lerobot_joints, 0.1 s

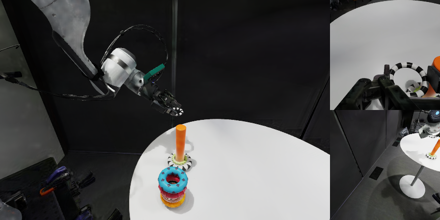R joints -1 21 9 -120 -84 122 -44, 636 -89 222, 38 -77 -51, -90 -43 -3, 58. Camera 186 -484 542, 61 63 -47, 72 -70 -1
{"j1.pos": -1.3, "j2.pos": 20.6, "j3.pos": 9.4, "j4.pos": -120.4, "j5.pos": -84.5, "j6.pos": 122.0, "j7.pos": -43.9, "grip.pos": 66}

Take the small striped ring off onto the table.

{"j1.pos": 1.1, "j2.pos": 26.9, "j3.pos": 10.2, "j4.pos": -113.1, "j5.pos": -82.5, "j6.pos": 117.8, "j7.pos": -45.9, "grip.pos": 55}
